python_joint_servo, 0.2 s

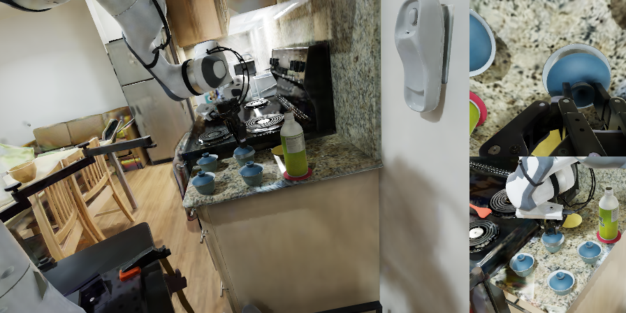R joints 30 39 3 -99 -11 142 44, 587 362 89, 10 -1 -99, 9 100 0, 27. Camera 229 -386 393, 36 85 -38, 85 -47 -23
arm.servo_j([0.516, 0.678, 0.055, -1.725, -0.188, 2.477, 0.773])
arm.gripper.move(0.027)

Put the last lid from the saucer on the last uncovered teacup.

arm.servo_j([0.517, 0.684, 0.054, -1.722, -0.190, 2.481, 0.773])
arm.gripper.move(0.000)
